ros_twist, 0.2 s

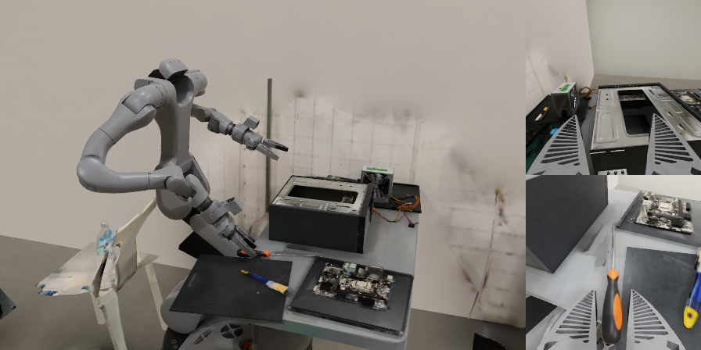R 400 -189 32, 63 22 -74, 33 -94 0, 55. L 367 256 272, 94 -2 -35, -2 -100 -2, 119. Camera 955 -1606 884, -32 88 -34, 94 34 0

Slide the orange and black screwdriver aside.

right_twist: {linear: {x: 0.006, y: 0.002, z: -0.012}, angular: {x: 0.00, y: -0.04, z: -0.01}}
right_gripper: {position: 0.053}
left_twist: {linear: {x: 0.000, y: 0.000, z: 0.000}, angular: {x: 0.00, y: 0.00, z: 0.00}}
left_gripper: {position: 0.119}
